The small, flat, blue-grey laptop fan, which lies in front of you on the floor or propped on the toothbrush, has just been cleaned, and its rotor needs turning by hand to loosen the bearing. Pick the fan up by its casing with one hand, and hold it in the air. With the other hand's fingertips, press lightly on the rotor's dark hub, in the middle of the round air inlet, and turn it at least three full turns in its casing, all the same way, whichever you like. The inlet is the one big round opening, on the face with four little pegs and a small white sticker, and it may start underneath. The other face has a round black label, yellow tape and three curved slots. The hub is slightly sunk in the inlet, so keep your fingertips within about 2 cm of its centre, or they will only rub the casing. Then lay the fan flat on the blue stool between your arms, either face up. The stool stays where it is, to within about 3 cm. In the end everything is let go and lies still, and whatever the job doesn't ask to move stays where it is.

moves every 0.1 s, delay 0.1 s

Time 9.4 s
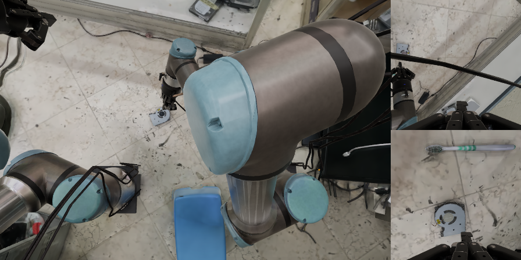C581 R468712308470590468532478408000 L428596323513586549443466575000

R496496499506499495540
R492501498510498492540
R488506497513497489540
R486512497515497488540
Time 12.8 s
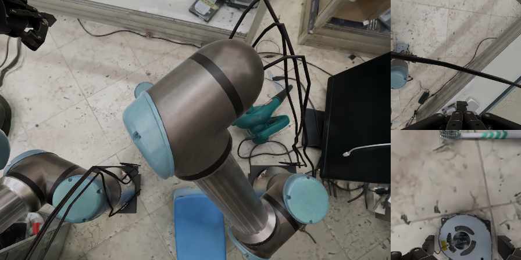C581 R461739307500600500536500407087 L428596323513586549443466575000

R500503500
hold
hold
hold
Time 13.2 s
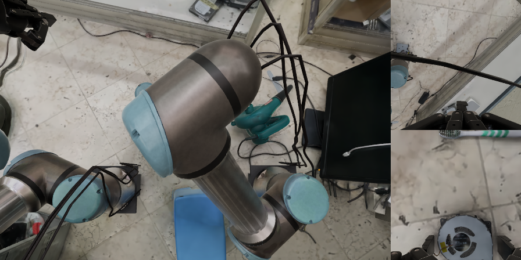C581 R461740307500600500536500407087 L428596323513586549443466575000

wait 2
R500500500500500500460
R500500500500500500460
R500500500500500500460
hold
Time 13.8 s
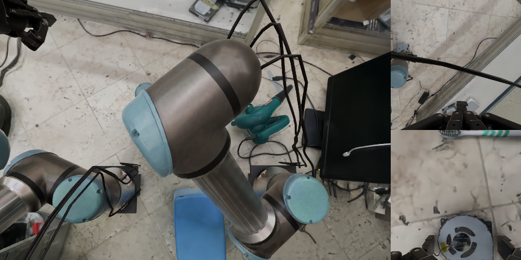C581 R461740307500600500536500407081 L428596323513586549443466575000

R500500500500500500460
R500500500500500500460
R500500500500500500460
R500500500500500500460
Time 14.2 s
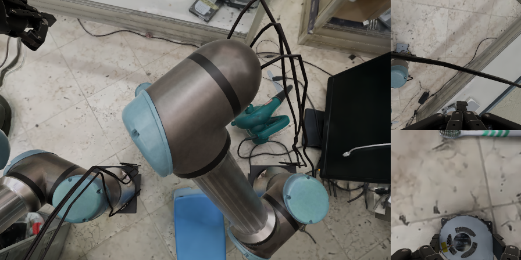C581 R461740307500600500536500407073 L428596323513586549443466575000

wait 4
R501492500499501501490
R501484501
R506462502494502507490 L506502498500501498500
R511441504489504513490 L511504497501502496500
R518424505482506522490 L527511495502504490500
